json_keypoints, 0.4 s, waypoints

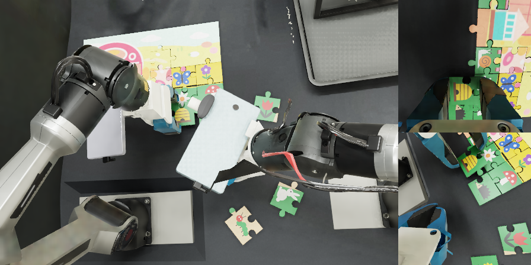R 93 68 38, 12 53 -84, 84 -50 -19, 0. L 203 144 33, 10 -2 -99, 99 -2 10, 45. Camera 1 0 703, 23 14 -96, -9 -98 -16
{"right": {"points": [77.7, 4.6, 139.4, 84.2, 72.8, 40.3, 101.1, 62.7, 36.5]}, "left": {"points": [190.6, 146.9, 152.8, 235.4, 143.4, 36.9, 170.8, 144.8, 30.1]}}

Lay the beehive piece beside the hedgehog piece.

{"right": {"points": [77.1, 5.3, 138.1, 83.1, 72.0, 38.0, 100.0, 62.0, 34.4]}, "left": {"points": [190.0, 144.6, 148.0, 228.5, 141.5, 30.4, 168.1, 142.7, 26.2]}}
